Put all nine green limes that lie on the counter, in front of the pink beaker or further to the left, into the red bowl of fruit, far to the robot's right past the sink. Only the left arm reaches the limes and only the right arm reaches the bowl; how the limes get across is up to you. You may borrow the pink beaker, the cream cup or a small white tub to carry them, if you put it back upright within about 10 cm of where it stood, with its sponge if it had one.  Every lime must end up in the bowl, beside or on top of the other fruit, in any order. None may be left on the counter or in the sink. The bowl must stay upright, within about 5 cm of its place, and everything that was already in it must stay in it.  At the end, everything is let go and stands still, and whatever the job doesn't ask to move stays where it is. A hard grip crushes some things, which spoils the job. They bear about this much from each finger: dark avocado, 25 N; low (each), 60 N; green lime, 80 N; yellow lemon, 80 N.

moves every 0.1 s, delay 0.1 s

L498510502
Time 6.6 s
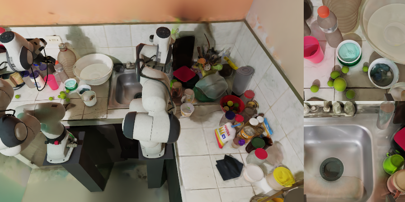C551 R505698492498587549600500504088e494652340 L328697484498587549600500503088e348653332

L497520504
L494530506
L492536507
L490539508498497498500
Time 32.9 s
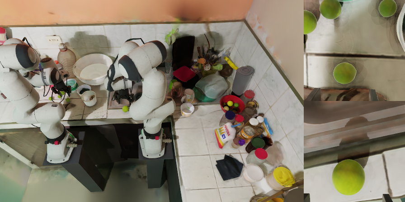C551 R444779464498599484599500483082e486625406 L325779487500600500600500507057e340626411

L493506508
L495505507
L497504504
L499501501
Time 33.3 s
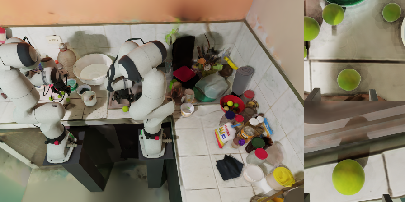C551 R444779464498599484599500483082e486625406 L323781489500600499600500505057e339626414

hold
L501497499
L501497499
L501497499
L501497499
L501497498
L501497498
L501497498
L501497498
L501498498
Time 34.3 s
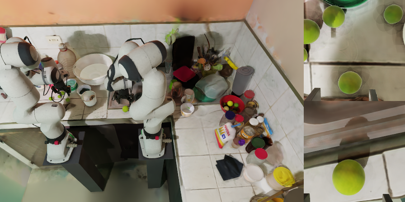C551 R444779464498599484599500483082e486625406 L323781490499600499600501505057e339627415

L501499497
L501500497
L501500497
L501500498
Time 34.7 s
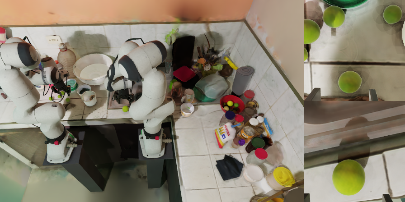C551 R444779464498599484599500483082e486625406 L323781490499600499600501505057e339627415

hold
hold
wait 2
R501510500 L500511499
R501520500 L501521498
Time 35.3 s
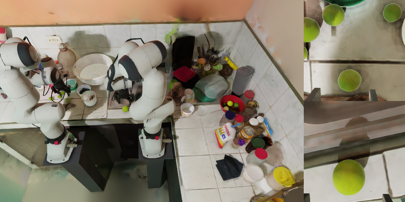C551 R444779464498599484599500483082e485625407 L323781489499600499600501505057e339627415

R502529499 L501531499
R503536498 L500540500
R503536496 L500541502
R504533497 L500540503
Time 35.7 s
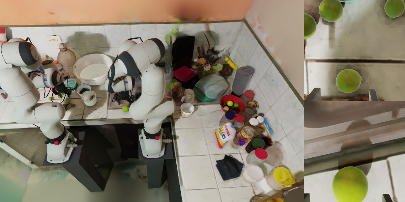C551 R444786464496599485598501482082e484626415 L323787488499600500600501504057e339628420

R503525498 L500532505
R502517499 L501524507
R501509501 L500517509
R501504502 L500512509
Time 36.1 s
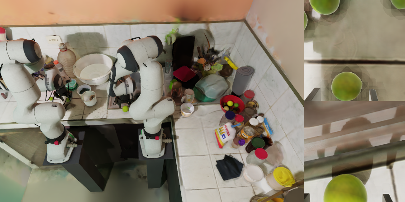C551 R444793463496599484598501482082e482628423 L323793487499600499600501504057e338630426

R502502502 L500510508
R503501502 L500509508
R503501501 L501509507
R503501501 L501509507
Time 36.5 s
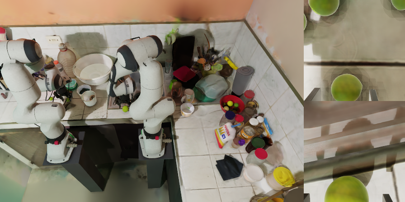C551 R444793464497599484599500483082e482628424 L323793487499600499600501504057e338631428

R502501500501499499483 L501509506500499499489
R501501500500499500483 L500508505500500499489
R501501499500499500483 L499505503500500499489
R501501499 L499502501
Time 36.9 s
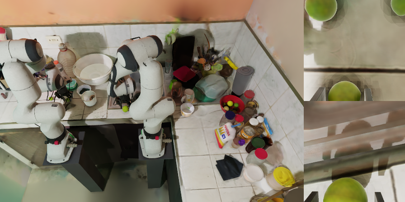C551 R445793464498599484599500483064e482628425 L324796489500600499600500504046e338632430

hold
L500497499
L501497499
L501497499
L501497499
L501497499
L501497499
L500497499
L500497499
R501500499500500500460 L500497499500500500460
